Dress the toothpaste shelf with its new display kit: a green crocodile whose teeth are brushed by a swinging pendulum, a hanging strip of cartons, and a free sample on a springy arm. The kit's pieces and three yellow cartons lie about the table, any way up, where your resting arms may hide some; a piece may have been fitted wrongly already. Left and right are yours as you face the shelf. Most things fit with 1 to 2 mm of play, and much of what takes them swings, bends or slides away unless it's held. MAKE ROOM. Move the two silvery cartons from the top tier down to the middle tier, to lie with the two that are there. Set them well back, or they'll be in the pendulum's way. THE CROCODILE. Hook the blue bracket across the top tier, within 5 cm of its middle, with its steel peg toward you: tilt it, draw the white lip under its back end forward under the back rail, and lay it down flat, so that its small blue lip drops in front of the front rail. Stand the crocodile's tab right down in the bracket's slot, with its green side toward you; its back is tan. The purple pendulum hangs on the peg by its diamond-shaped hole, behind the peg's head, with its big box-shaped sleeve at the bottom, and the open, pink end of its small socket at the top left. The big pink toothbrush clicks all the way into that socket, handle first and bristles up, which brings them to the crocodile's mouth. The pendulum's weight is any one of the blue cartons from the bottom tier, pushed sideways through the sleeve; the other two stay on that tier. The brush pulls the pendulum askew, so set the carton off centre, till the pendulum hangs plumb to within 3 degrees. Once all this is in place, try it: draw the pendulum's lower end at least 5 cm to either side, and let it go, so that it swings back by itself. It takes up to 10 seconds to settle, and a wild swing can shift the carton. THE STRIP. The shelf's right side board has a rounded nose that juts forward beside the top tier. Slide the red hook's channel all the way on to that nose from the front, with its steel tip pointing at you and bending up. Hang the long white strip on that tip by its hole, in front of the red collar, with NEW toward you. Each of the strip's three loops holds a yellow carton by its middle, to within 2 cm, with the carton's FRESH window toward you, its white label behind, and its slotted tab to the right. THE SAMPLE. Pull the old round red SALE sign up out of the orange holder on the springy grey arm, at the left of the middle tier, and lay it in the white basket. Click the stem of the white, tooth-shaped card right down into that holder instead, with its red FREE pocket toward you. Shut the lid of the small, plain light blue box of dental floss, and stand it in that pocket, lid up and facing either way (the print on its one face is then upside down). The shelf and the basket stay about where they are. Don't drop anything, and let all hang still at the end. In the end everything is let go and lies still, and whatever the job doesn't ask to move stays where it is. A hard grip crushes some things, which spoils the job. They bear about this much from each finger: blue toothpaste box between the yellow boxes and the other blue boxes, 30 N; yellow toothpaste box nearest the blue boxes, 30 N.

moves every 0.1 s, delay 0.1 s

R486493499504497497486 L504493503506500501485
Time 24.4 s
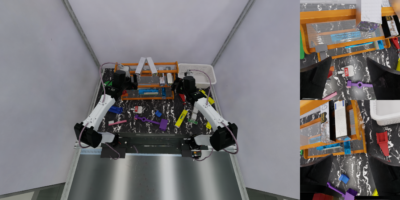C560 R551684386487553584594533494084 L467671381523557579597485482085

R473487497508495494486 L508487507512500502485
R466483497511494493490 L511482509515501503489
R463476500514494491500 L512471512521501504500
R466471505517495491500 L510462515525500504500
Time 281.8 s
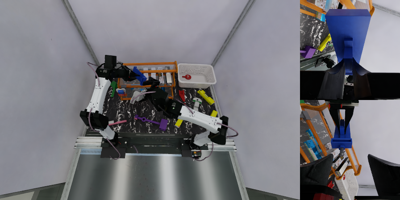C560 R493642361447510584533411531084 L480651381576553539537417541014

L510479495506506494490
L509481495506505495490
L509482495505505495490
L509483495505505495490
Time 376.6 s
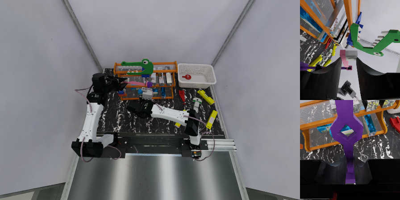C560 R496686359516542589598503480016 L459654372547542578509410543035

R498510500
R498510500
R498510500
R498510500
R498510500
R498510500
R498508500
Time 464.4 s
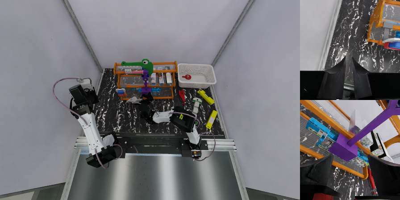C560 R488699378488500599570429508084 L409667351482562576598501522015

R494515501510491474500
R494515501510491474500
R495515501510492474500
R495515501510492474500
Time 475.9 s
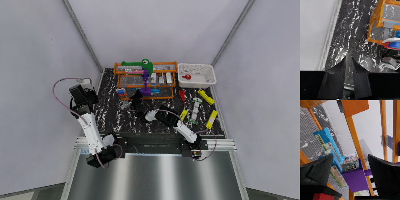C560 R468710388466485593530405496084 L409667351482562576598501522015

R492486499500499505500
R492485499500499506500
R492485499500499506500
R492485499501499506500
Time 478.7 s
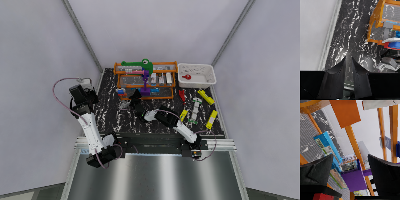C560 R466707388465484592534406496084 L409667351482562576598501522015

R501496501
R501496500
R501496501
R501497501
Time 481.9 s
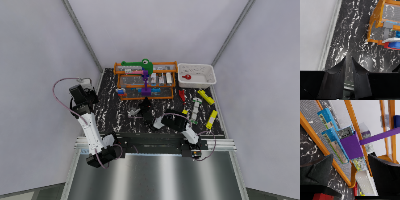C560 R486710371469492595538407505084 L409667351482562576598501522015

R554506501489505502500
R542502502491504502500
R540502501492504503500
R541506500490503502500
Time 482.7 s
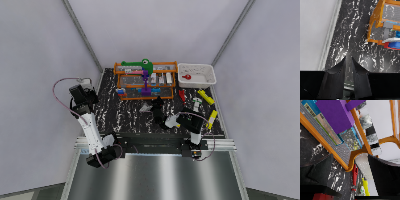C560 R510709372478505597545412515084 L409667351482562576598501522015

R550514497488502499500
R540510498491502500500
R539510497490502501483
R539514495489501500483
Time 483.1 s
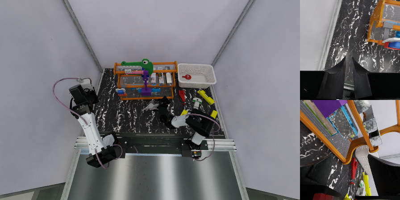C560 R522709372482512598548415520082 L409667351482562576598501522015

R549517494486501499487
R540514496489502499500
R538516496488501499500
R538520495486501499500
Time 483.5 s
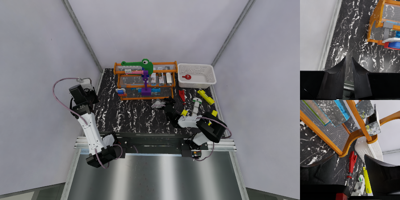C560 R534708373484519597552418524067 L409667351482562576598501522015

R547523493484501499500
R539519494487501499500
R536520493486500499500
R536525493483500499500
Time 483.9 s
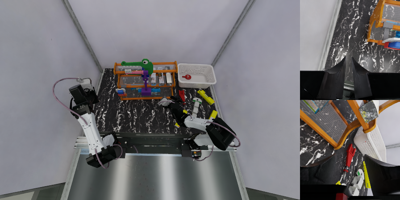C560 R546708374487526596556422529067 L409667351482562576598501522015

R545526493481501500500
R536521493485501500500
R533521492484500501500
R532521493483500501500
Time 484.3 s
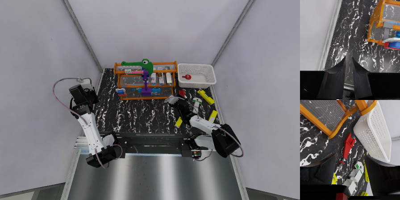C560 R559711374491537592559427535067 L409667351482562576598501522015

R540519495481501502500
R531511497486501503500
R527507498487499504500
R528508498486498504500
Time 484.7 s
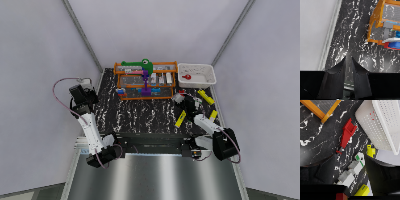C560 R571716374495550586563435542067 L409667351482562576598501522015

R536508499484499504500
R528506499488499502500
R525511497486497502500
R526515496484496502500
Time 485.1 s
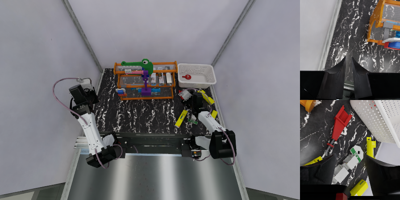C560 R583715375497558581569442544067 L409667351482562576598501522015

R536515497482498503500
R529510498487498502500
R525511496486497503500
R526512495485497504500
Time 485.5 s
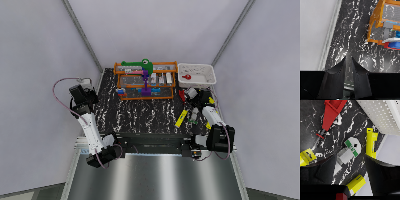C560 R594717375499568573573450547067 L409667351482562576598501522015

R535512497483498505500
R529511496487499504500
R526512494486498504500
R525513493485497505500
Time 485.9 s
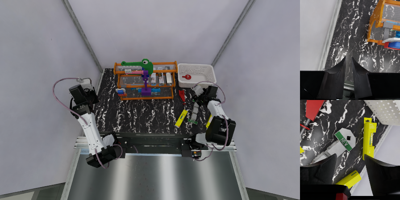C560 R606719376500576565577459549067 L409667351482562576598501522015

R535512496483498506500
R528511495486499505500
R525514495486498505500
R522516497486498506500
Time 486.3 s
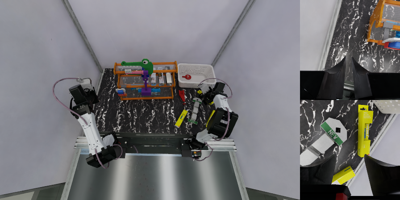C560 R618720377500583556580467550067 L409667351482562576598501522015

R528517501486498507500
R524515498488499506500
R517515496489498506500
R509514497491497505500
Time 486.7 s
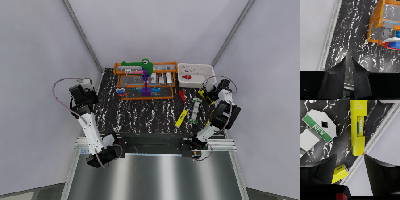C560 R628723379499588547582474550067 L409667351482562576598501522015

R510513500492497505500
R510514499492498505500
R509513497493498505500
R506511496494498504500
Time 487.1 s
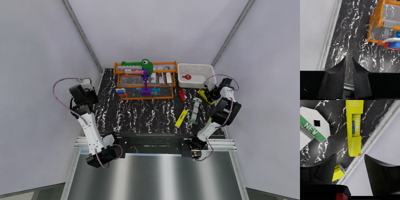C560 R632725382497590543583479551067 L409667351482562576598501522015

R504511495494497504500
R504510495494498504500
R505510496495498504500
R506511495495498504500
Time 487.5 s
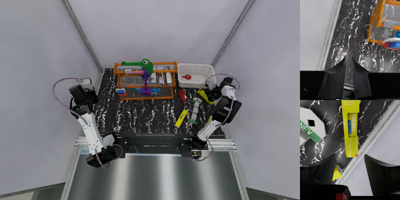C560 R634726383496591540584481551067 L409667351482562576598501522015

R503510493495498504500
R501509493496497503500
R498508492496497503500
R497507493496497503500
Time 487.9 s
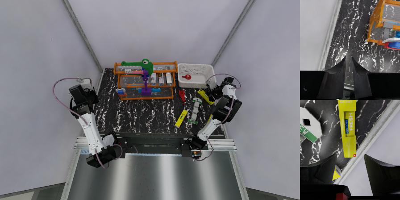C560 R636727384496592539584482551067 L409667351482562576598501522015

R497507493497497503500
R498507493497497503500
R498508493497497503500
R497508493497497503500
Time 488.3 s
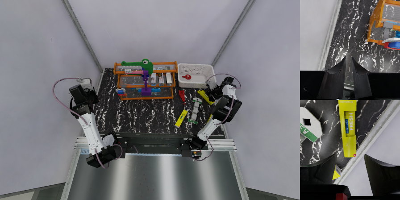C560 R636727383496592539584482551067 L409667351482562576598501522015

R497508493497497503500
R497508493497497503500
R497508493497497503500
R498508493497497503500
R498507494497498503500
R498506495498499503500
R497503497
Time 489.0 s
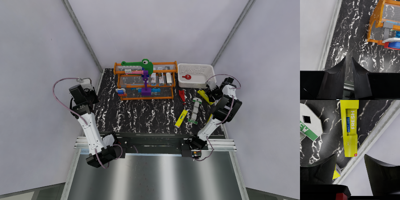C560 R636728382495593537584484553067 L409667351482562576598501522015

R497502498
R497502498
R497502498
R497502498
R497502498
R498502498
R498502498
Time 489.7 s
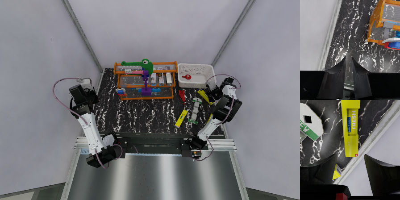C560 R636728382494593537584485553067 L409667351482562576598501522015

R499502498
R499502499
R499502499
R499510505
R500517509500500499500
R500522513501501499500
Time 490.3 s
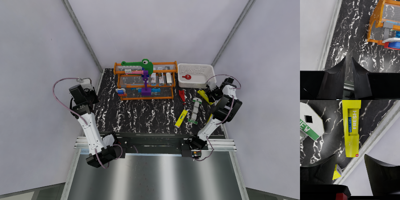C560 R635729382492593536584486553067 L409667351482562576598501522015

R500516512
R500514510
R497515507
R495518506
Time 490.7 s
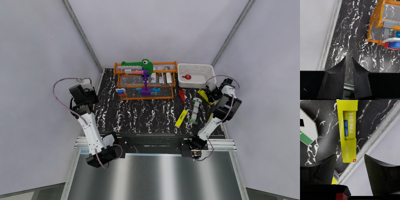C560 R637733385494592538583484553067 L409667351482562576598501522015

R493518503
R493517502
R493515501498501500500
R493516501
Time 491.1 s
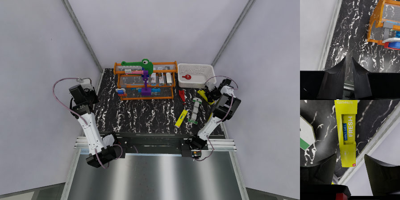C560 R637735386494592539583484553067 L409667351482562576598501522015

R493518501
R493517500497501501500
R494514499
R495511499
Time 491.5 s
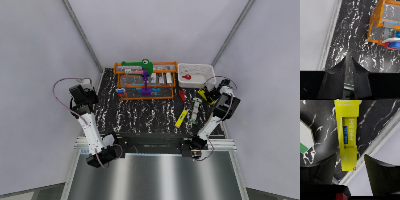C560 R636738387493592538583485554067 L409667351482562576598501522015

R496507499
R496506500
R496506500
R496506500
R496506500
R496506500
R496505500
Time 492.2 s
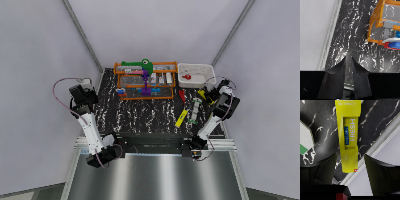C560 R636739387492593537583485554067 L409667351482562576598501522015

R497504499
R499504498
R500503496
R501503496
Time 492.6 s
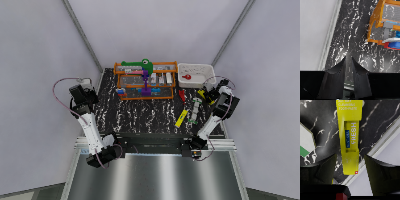C560 R635739387492592537583486553067 L409667351482562576598501522015

R501503496
R501503496
R501503496
R501503496
R501503496
R501503497
R501502497
R501501498
R501501499500501499491
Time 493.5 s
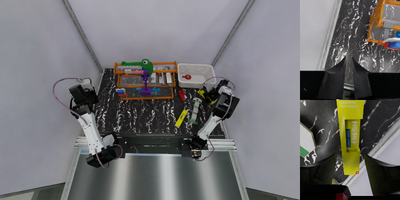C560 R635740387492593537584486553067 L409667351482562576598501522015

R500501499500501499491
R500500499500501499482
R501498500500500499482
R501498501500500499482
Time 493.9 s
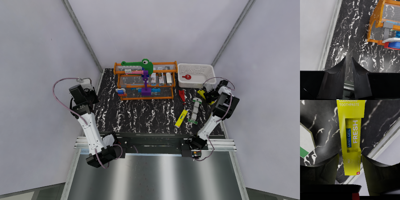C560 R635741386493593536584486552050 L409667351482562576598501522015

R500498500500500500482
R499498500500500500482
R499498500500499500482
R499498500500499500482
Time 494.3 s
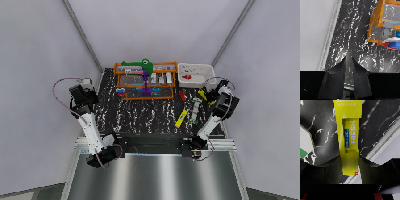C560 R635741386494593537584485552039 L409667351482562576598501522015

R499498500500499500491
R499498500500499500491
R499498500500499500491
R499498500
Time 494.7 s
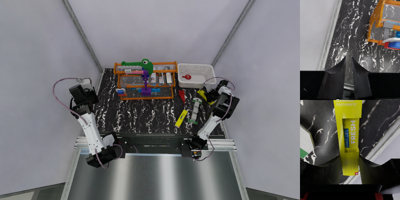C560 R635741386494593537584486552038 L409667351482562576598501522015

R499498500
R499498500
R500498500
R499498500
R499498500
R499498500
R498480490499499500490
R498463479497500501490
R494447473498499501490
R491431470500499500490
R486425473504499497490
R479428472506498497490
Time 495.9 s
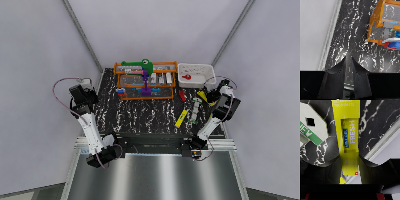C560 R632732380491594532585490552037 L409667351482562576598501522015

R482450478504498498490
R487473482
R492489491
R495495494
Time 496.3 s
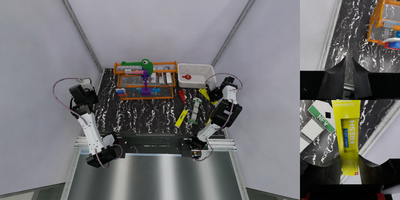C560 R629718375494593537584485551037 L409667351482562576598501522015

R496493496
R497492498
R497492498
R497492498
R497492498
R497492498
R497492498
R497492498
R497492498
R498492499
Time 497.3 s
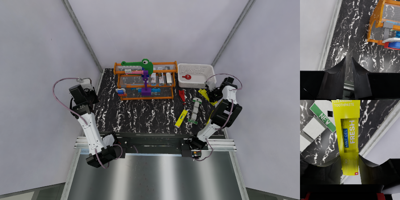C560 R628719374493593535585487552037 L409667351482562576598501522015

R498492499
R499492500
R500492501
R500492501
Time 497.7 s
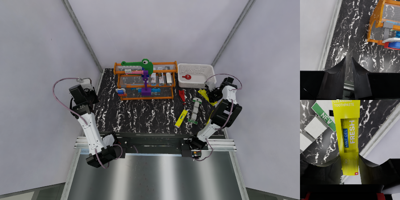C560 R627719373492594534585488552037 L409667351482562576598501522015

R500492501
R500492501
R500492501
R500493501
R500495501
R500498501
hold
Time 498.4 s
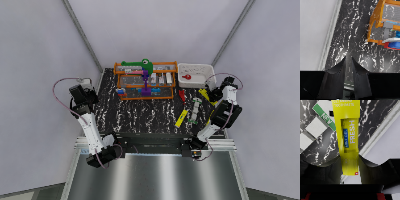C560 R627717373493593536584486552037 L409667351482562576598501522015

hold
R486502498501503500490
R471503495501507500490
R461504493501510500490
R460502494502512500490
